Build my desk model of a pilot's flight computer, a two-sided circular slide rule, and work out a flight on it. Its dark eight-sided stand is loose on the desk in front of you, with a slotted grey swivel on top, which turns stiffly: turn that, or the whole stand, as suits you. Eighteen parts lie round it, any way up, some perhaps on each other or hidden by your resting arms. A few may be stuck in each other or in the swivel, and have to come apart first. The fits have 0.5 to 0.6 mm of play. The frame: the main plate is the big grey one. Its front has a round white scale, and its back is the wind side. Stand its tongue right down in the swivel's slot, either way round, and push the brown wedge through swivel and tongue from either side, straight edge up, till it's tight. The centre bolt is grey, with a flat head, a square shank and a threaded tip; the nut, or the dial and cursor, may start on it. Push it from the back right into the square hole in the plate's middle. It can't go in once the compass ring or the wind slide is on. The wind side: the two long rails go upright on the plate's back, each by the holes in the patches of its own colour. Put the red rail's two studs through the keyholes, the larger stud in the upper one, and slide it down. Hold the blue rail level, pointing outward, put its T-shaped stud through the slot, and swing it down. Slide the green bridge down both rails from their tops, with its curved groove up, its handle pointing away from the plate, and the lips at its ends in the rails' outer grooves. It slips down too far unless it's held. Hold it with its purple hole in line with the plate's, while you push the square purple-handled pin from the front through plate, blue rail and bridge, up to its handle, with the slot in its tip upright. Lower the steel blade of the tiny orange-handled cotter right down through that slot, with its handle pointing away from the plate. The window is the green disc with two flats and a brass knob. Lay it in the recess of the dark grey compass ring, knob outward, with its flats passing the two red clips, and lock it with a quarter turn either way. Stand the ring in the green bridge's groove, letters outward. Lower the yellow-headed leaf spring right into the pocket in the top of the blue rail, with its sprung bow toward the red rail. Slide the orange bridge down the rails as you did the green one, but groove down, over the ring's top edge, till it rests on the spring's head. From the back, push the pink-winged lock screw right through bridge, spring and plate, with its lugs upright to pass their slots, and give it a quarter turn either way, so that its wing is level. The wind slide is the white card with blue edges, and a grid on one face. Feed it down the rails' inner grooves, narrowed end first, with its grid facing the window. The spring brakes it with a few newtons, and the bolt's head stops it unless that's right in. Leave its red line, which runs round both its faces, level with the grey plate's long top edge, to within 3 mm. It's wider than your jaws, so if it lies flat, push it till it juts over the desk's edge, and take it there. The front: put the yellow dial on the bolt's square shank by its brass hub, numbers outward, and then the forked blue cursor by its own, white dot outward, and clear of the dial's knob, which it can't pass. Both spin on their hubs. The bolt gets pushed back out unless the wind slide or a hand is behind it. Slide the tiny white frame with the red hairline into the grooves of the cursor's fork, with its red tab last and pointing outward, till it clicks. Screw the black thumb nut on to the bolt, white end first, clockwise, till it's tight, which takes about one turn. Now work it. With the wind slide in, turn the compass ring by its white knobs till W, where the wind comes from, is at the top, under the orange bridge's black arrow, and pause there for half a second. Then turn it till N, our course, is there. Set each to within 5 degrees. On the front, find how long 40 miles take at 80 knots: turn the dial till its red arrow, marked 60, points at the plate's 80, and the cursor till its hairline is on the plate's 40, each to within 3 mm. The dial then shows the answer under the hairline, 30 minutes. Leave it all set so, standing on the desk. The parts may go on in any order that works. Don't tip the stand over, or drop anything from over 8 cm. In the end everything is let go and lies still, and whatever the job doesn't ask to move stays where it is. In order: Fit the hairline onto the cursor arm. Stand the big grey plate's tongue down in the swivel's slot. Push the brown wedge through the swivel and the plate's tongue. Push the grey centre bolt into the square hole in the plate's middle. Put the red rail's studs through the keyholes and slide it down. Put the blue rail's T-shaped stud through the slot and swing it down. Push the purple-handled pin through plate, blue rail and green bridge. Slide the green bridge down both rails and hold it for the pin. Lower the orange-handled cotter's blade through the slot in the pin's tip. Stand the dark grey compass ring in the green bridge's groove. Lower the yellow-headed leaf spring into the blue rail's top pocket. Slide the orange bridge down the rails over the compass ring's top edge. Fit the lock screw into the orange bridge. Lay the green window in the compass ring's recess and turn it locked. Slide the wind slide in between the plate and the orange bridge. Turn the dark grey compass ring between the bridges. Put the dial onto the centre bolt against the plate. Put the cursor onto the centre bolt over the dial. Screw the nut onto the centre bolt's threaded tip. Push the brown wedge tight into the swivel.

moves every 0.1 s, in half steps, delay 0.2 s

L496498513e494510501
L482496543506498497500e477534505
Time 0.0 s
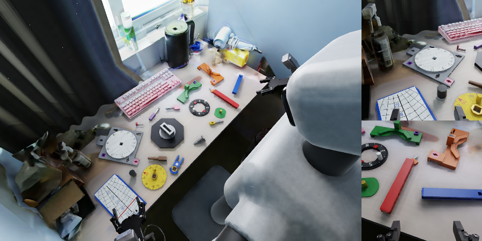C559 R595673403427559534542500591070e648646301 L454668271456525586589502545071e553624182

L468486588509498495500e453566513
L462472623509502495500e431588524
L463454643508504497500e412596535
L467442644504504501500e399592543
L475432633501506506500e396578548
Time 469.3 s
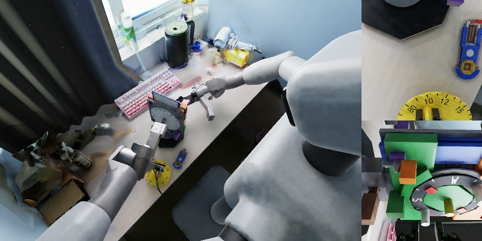C559 R485674369415498448501400502021e597623384 L476687309513596526595496469012e449583225

L508476515532496483490
L505476518532496485490
L504480516530496485490
L502482516530498487490
L500482516529498490490
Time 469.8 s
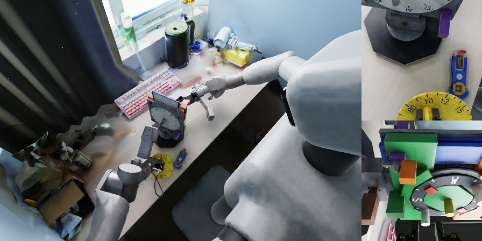C559 R485674369415498448501400502021e597623384 L478680314524581554595492469012e454590206

L498484516527498490490
L499484518529500490490e512518482
L496486517527500492490e506518489
L496486517527500494490
L499486520526502496490
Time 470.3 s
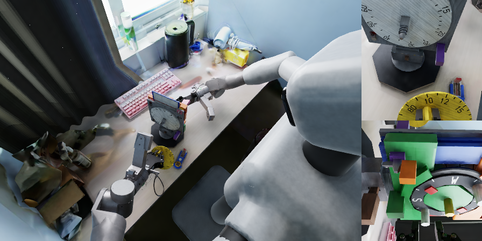C559 R485674369415498448501400502021e597623384 L479674319531560574594492467012e458594200

L499488520523504495490
L499488520524504496490
L497488521524504498490
L499488522524504498490
L497490523522506499490
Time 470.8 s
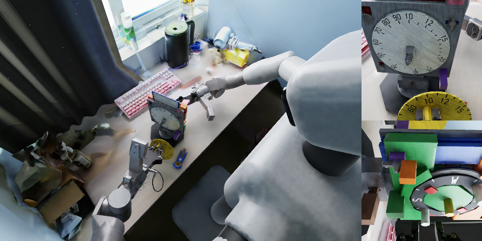C559 R485674369415498448501400502021e597623384 L478669325535538585593498463012e456596202

L497490523520506501490
L498488525520506501490
L498486527520506501490
L496486525519506503490
L494486525517506504490
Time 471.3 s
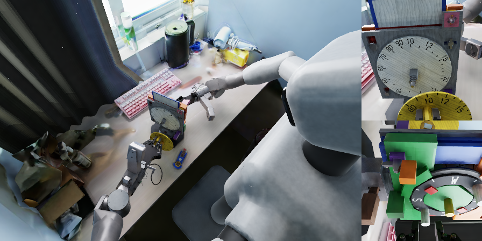C559 R485674369415498448501400502021e597623384 L478665331540520590591505458012e453599210

L494486527517506504490
L494488527514506502490
L496492525510504502490
L495492519508502503490e498514514
L496492515506502501490
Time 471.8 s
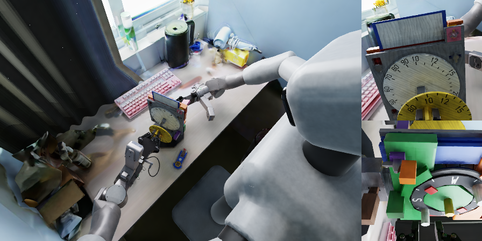C559 R485674369415498448501400502021e597623384 L477662337544508589588514455012e450602218

L496492515504502501490
L498492514504502501490
L498492514506502501490
L496494513
L496494513504502499490
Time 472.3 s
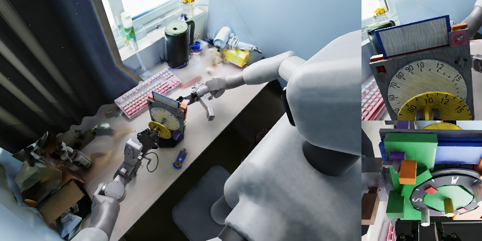C559 R485674369415498448501400502021e597623384 L476660340546504589587518454012e450604221

L497494508
L499496506
L501498504
L500498502
hold
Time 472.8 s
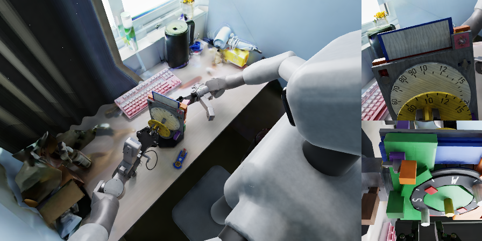C559 R485674369415498448501400502021e597623384 L476660341547502588587519454012e449605223

L498496502
L498496502
L498496502
L498498502
L498498502
L498498502
L498498502
L498498502
L500498502
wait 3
L503500504
L503500508
L503500510
L504502512
L506502511
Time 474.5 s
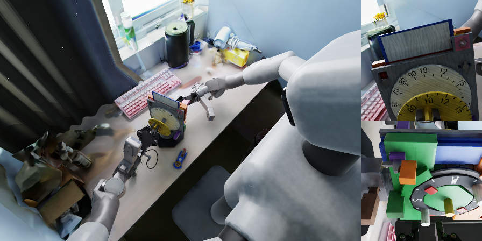C559 R485674369415498448501400502021e597623384 L476659342547502588586519453012e449605224

L506502511
L506502511
L508502513
L506502511
L506502511
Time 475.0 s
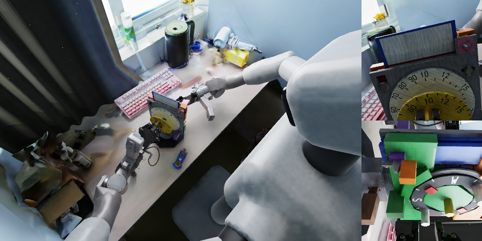C559 R485674369415498448501400502021e597623384 L478659345547502588587518454012e449606226

L506502511
L505502507
L505502507
L505502509
L503502508
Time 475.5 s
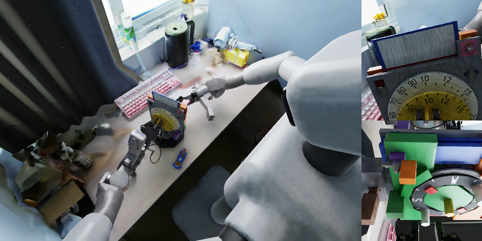C559 R485674369415498448501400502021e597623384 L479659348547502588587518454012e449607228

L503502506
hold
hold
hold
hold
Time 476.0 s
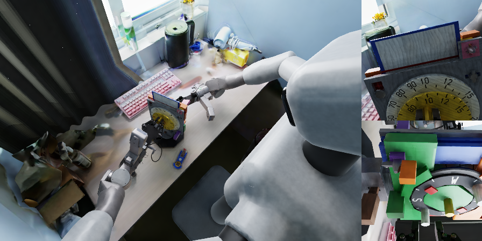C559 R485674369415498448501400502021e597623384 L480659349547502588587518454012e449607229

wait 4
L500500502
L503500506
L505500509
L506500511
L505500509
L503500508
L503500504
hold
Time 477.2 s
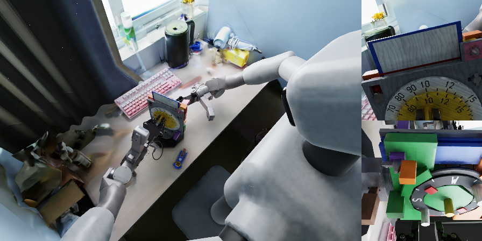C559 R485674369415498448501400502021e597623384 L481660351547502588587519454012e448607231

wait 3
L502500502501500506490
L504498501503500510490
L506498497511500521490
L507500495516500528490
L507500493517500530490
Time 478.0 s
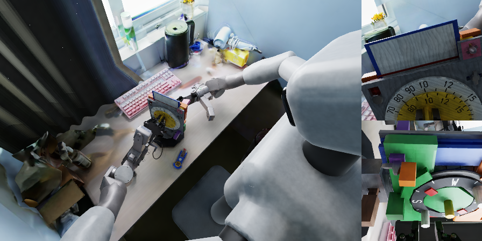C559 R485674369415498448501400502021e597623384 L482660352547503588585526454012e448608231

L509500493517500532490
L509502493517500532490
L507502493517502532490
L507502493517502534490
L507504495519500534490
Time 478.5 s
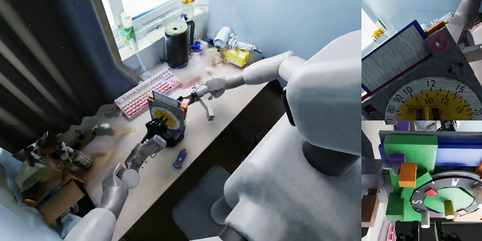C559 R485674369415498448501400502021e597623384 L484660351546502589572557461012e449609230

L505504495519500530490
L505504495517500530490
L503504495511500523490
L502502498506500513490
L500502498503500506490
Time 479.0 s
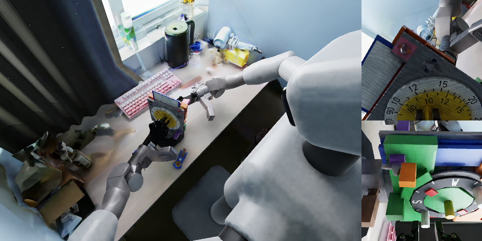C559 R485674369415498448501400502021e597623384 L486661350547502588551581471012e449611229

hold
hold
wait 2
L500500498500500500514
L500500498500500500508
L500500498500500500505
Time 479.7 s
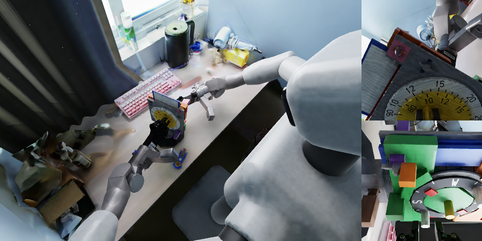C559 R485674369415498448501400502021e597623384 L486661349547502589548584473012e450611229

hold
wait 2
L497500494
L495500491
L492502487
L492502485
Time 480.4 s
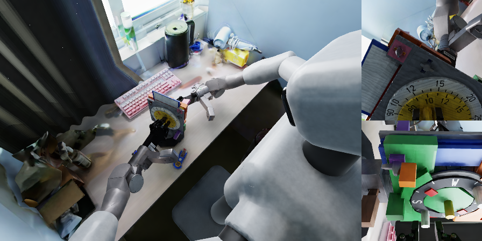C559 R485674369415498448501400502021e597623384 L486661349547501588548584473019e450611228

L494502485
L494502487
L495502491
L495502491
L494502489
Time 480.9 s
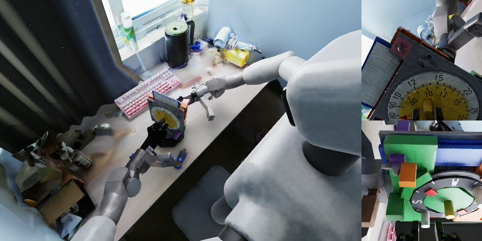C559 R485674369415498448501400502021e597623384 L484661346547501588548584474019e450610225

L497502492
hold
hold
hold
hold
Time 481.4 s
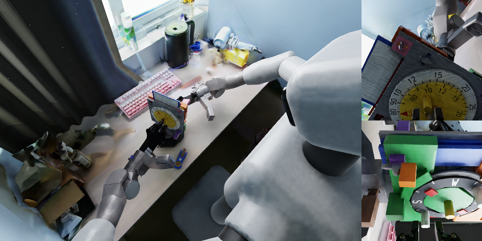C559 R485674369415498448501400502021e597623384 L483661344547501589548584473019e450610224

L503498495501506504500e498496500
L515494482502522512500e497490505
L521494467501538522500e493482509
L518500455500546526500e494478513
L507508454498542525500e494480515
L499510468497526519500e496486511
L494504489497510508500e499492504
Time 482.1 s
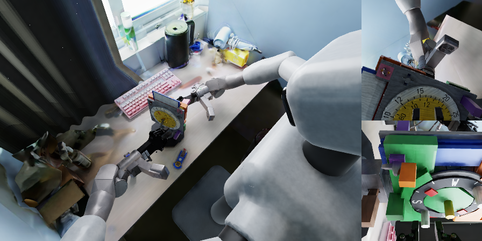C559 R485674369415498448501400502021e597623384 L489661335569510571525589463019e449607226

hold
hold
L501498504
L501498504
L516502500501506504500e499500506
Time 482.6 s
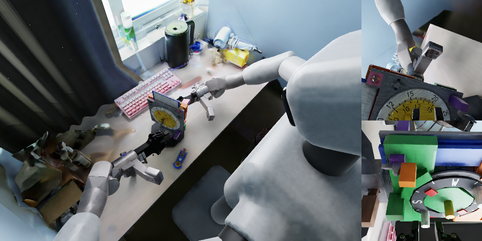C559 R485674369415498448501400502021e597623384 L488662332574515565517590459019e448605227

L555516488498524516500e497496519
L601536469495548533500e493490537
L624554447495566549500e494484553
L616570426499578565500e493476564
L583582419505586576500e497468573
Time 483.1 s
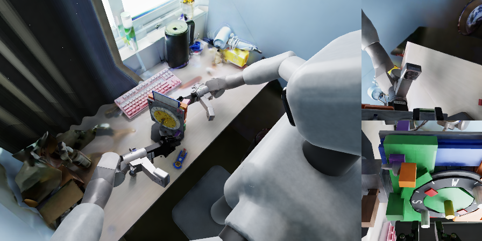C559 R485674369415498448501400502021e597623384 L505671325584537539482588456019e448603234

L534582428513588585500e500462579
L487572453519584590500e505456576
L452550487527576589500e511454571
L438524519532568580500e513454563
L441502541532558566500e514460553
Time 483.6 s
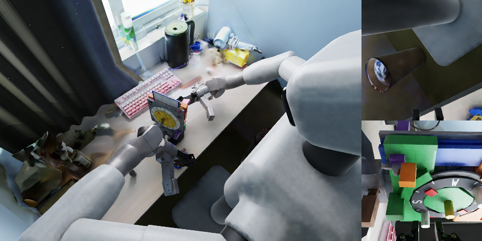C559 R485674369415498448501400502021e597623384 L510691310548588496412548501019e448595249

L458490545527544549500e512468541
L478488530516526528500e509480523
L494494511506510511500e503490510
hold
hold
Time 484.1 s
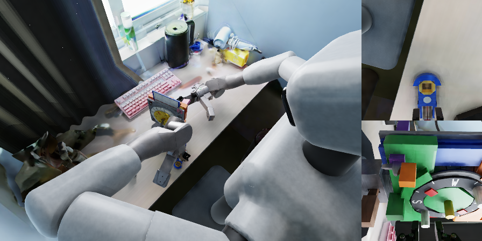C559 R485674369415498448501400502021e597623384 L498691318504600507409500542019e450587260

hold
hold
L502500500500500500520
L502500500500500500520
L500500500500500500512
hold
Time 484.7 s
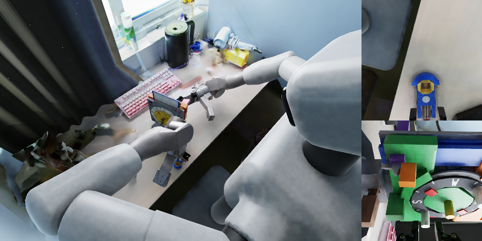C559 R485674369415498448501400502021e597623384 L498691318503600507410500543031e451587261

hold
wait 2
L500506500
L500514502
L502522502
L502524502500500498500e509484519
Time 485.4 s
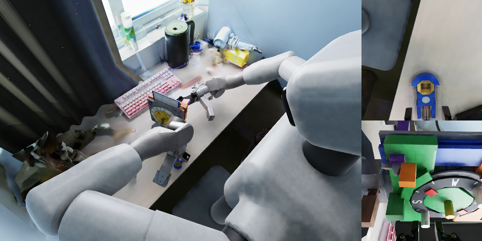C559 R485674369415498448501400502021e597623384 L498692318503600508410499543038e451587261

L502524502e509478521
L492514501
L498512500
L500512502
L502514502e506494511
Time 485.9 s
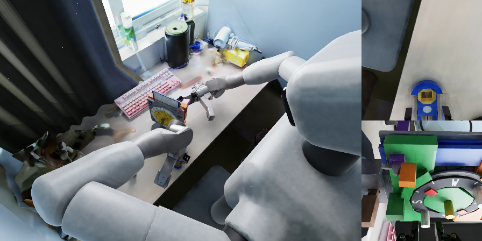C559 R485674369415498448501400502021e597623384 L499697319504600507410500543038e452586264

L500512502e506492511
L498510500
L498508502
L502506500502500500462
L502504500502500500462
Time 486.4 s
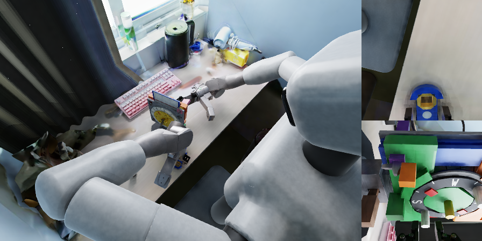C559 R485674369415498448501400502021e597623384 L499699319503600508410500543038e453586266

L500502498500500498474
L500502498500500498474
L500502498500500500474
hold
hold
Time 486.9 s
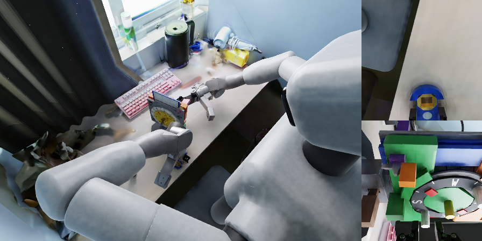C559 R485674369415498448501400502021e597623384 L499700319504600508410500543027e453586266

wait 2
L500494498
L500486500
L500480500
L499478504
L499486504
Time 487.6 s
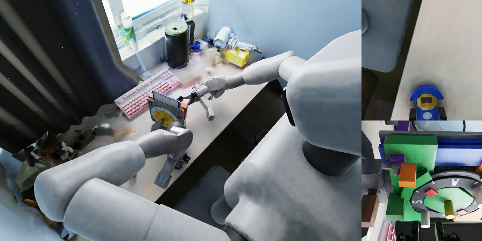C559 R485674369415498448501400502021e597623384 L499698318504600508410500544027e453585266

L501492504
L500496502
L501496504
L501496504
L501496504
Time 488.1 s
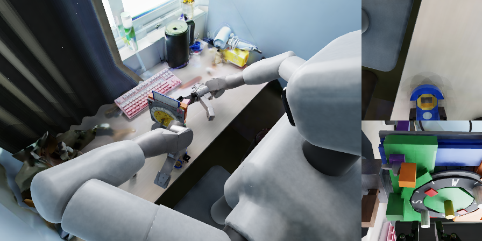C559 R485674369415498448501400502021e597623384 L499696319504600508410500543027e452585265

L499496504
L501496504
L501496504
L501496504
L499496504
L499496504
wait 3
L506498501500498498490e500504498
L521494503501490490490e494514489
L541490506499482478490e489530477
L558482510500474470490e485546464
L565474513500466462490e483560450
L563462515499458454490e482566436
L551452517497452450490e487572423
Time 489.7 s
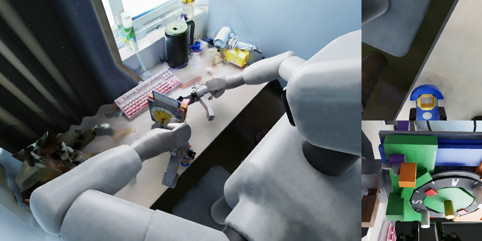C559 R485674369415498448501400502021e597623384 L508693321519598509406516529027e450591259

L531442520497448450490e493572412
L509438517494444448490e502568403
L484436513492442449490e509560396
L456438504491442453490e518548390
L432442494490442457490e524534387
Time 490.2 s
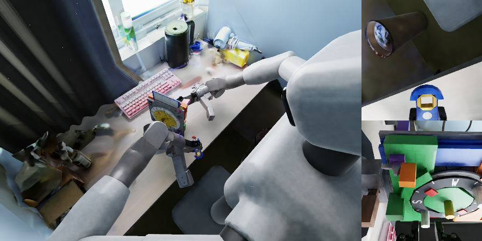C559 R485674369415498448501400502021e597623384 L517678325554581523419558486027e449607238

L418448482488444461490e530518388
L409454471487448466490e533504396
L407458461488452471490e534488404
L408460455489458477490e534476414
L418462453489464481490e532468427
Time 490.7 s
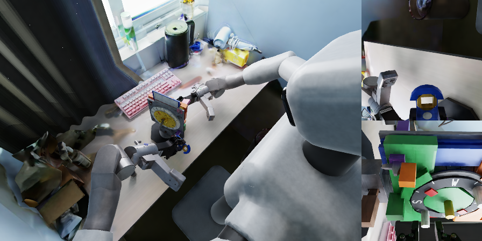C559 R485674369415498448501400502021e597623384 L499663321564562546462577449027e455613212

L431466456490472487490e528464441
L444472460491478491490e524464454
L457474468493482493490e517468465
L470482476495488495490e513474476
L484492484495494497490e506484487
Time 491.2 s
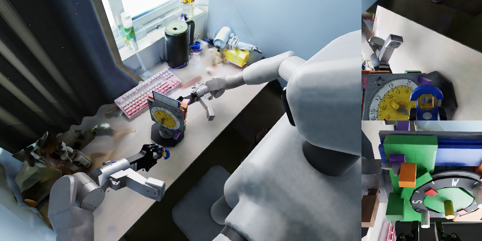C559 R485674369415498448501400502021e597623384 L481653311559557557488576436027e461605196

L493498493e503494495
hold
hold
hold
hold
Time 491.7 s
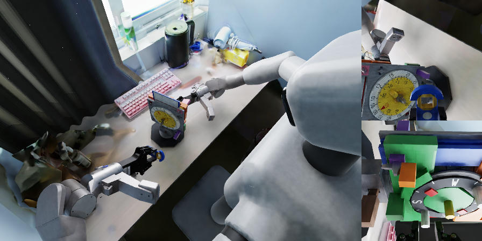C559 R485674369415498448501400502021e597623384 L478651308557557559492575434027e463603194

L501502508499496496490e500504502
L498502531502490488490e496526511
L499504559502480473490e494556525
L496510580500472458490e497584535
L495518590498466446490e508604543
L493528590494460434490e525618545
L496538581489460423490e545624546
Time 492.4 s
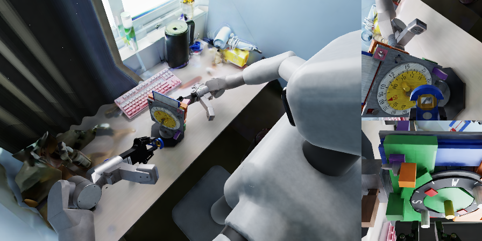C559 R485674369415498448501400502021e597623384 L476652324558541570527571436027e464618200

L498552569486462417490e561622544
L504560556483466416490e575612540
L510564539482472418490e582596534
L512558525485478427490e581576526
L510546515490482443490e565552519
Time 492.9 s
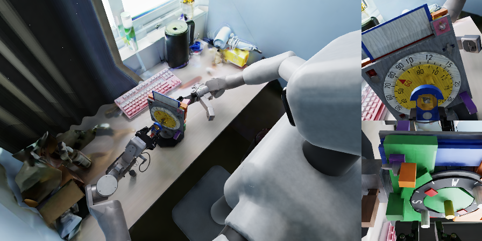C559 R485674369415498448501400502021e597623384 L476663339553514584579527446027e475643209

L507528507495490464490e542530510
L504512501498496486490e519512505
hold
hold
hold
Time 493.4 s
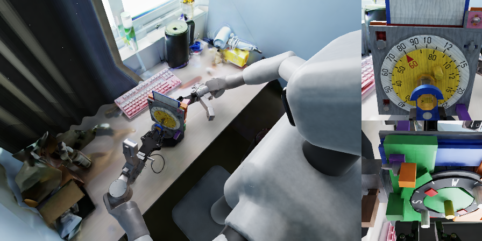C559 R485674369415498448501400502021e597623384 L478671342547503588588494453027e487653213

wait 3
L500500502500500502490
L500500502503500504490
L500498502503500506490
L498500500503500506490
L500498502
L501500504
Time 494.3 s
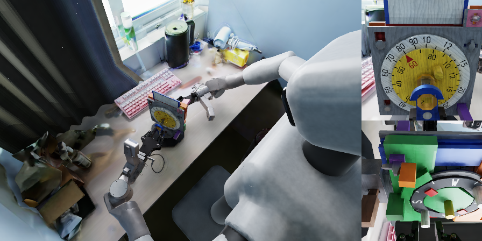C559 R485674369415498448501400502021e597623384 L478671342546503589589496454027e487653213

L503500508
L505502509
L508502511
L508502513
L506500513
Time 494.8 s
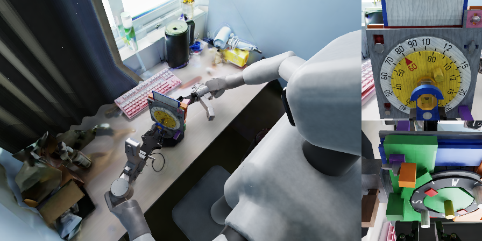C559 R485674369415498448501400502021e597623384 L478671344546502589589498454027e487654214

L506500513
L506502513
L508502515
L512502514
L512502514
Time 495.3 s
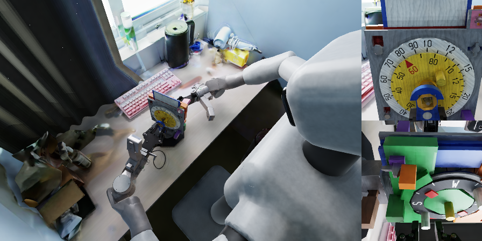C559 R485674369415498448501400502021e597623384 L479671347546502589589498454027e487655216

L509502509
L507500509
L505500509
L505500509
L505502505
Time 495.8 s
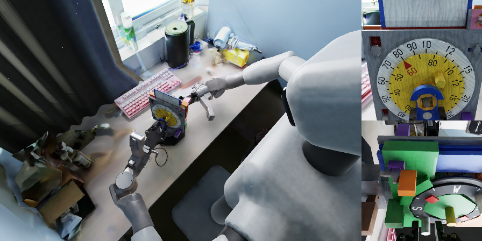C559 R485674369415498448501400502021e597623384 L481671349546502589589498454027e488655218

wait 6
L498500498
L497500496
L495498493
L492498487
L494498489
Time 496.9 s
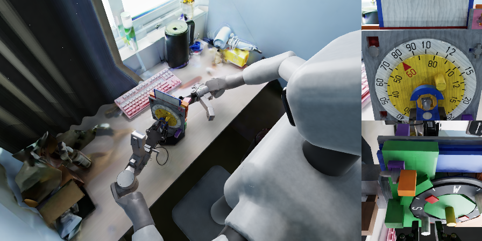C559 R485674369415498448501400502021e597623384 L482672350546503589589498454027e488656219

L494500489
L494498487
L492498489
L495498493
L497498492
